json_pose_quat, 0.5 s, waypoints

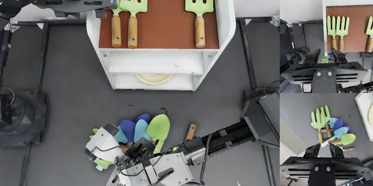R -160 43 147, 12 12 -99, 79 -61 2, 37. L 150 120 407, 36 -1 -93, -3 -100 -1, 43. Camera -160 3 791, 31 2 -95, -1 -100 -2
{"right": {"position": [-0.160, 0.043, 0.147], "rotation": [0.029, -0.895, -0.438, -0.081], "gripper": 0.037}, "left": {"position": [0.150, 0.120, 0.407], "rotation": [0.000, -0.983, 0.016, -0.180], "gripper": 0.043}}

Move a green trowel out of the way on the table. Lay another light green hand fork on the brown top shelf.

{"right": {"position": [-0.185, 0.067, 0.125], "rotation": [0.037, -0.872, -0.483, -0.071], "gripper": 0.038}, "left": {"position": [0.150, 0.118, 0.397], "rotation": [0.010, -0.984, 0.018, -0.175], "gripper": 0.045}}
